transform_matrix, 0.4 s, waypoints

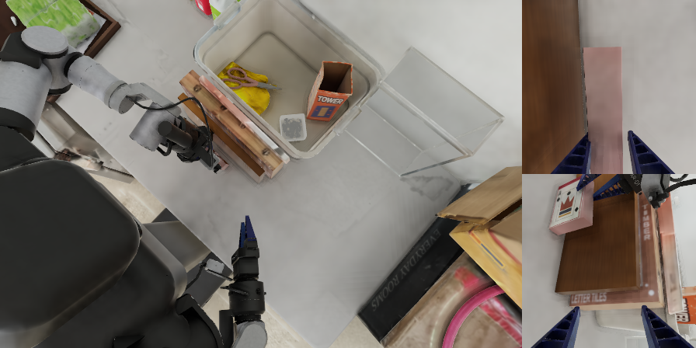R 200 -148 185, 60 73 -34, 45 5 89, 53. L 275 93 85, 12 -27 -96, -99 2 -13, 32. Camera 249 -168 1019, 10 9 -99, 68 -74 0
right matrix: -0.666 0.448 0.596 0.200 0.683 0.045 0.729 -0.148 0.300 0.893 -0.336 0.185; gripper: 0.053
left matrix: -0.058 -0.991 0.119 0.275 -0.964 0.024 -0.266 0.093 0.261 -0.130 -0.956 0.085; gripper: 0.032

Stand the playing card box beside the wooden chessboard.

right matrix: -0.667 0.448 0.595 0.200 0.682 0.046 0.730 -0.148 0.299 0.893 -0.336 0.185; gripper: 0.052
left matrix: -0.065 -0.987 0.147 0.281 -0.965 0.025 -0.261 0.094 0.254 -0.159 -0.954 0.116; gripper: 0.033
